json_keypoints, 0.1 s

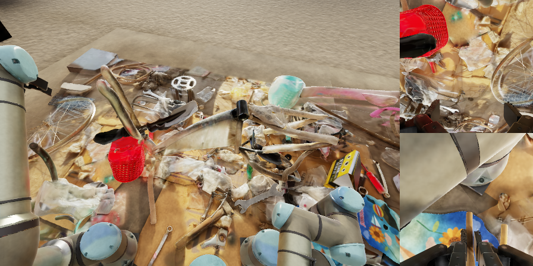R 78 -447 126, -5 10 -99, 84 54 1, 12. L 378 528 564, 46 0 -89, -1 100 0, 88. Camera -121 -48 960, 65 2 -76, 4 -100 1
{"right": {"points": [83.8, -458.9, 245.4, 64.2, -455.7, 125.9, 91.1, -438.5, 126.3]}, "left": {"points": [322.9, 527.9, 670.2, 377.6, 582.3, 563.7, 378.8, 474.7, 563.7]}}

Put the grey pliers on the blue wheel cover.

{"right": {"points": [81.5, -465.9, 237.4, 71.0, -452.5, 118.2, 90.5, -446.9, 118.8]}}
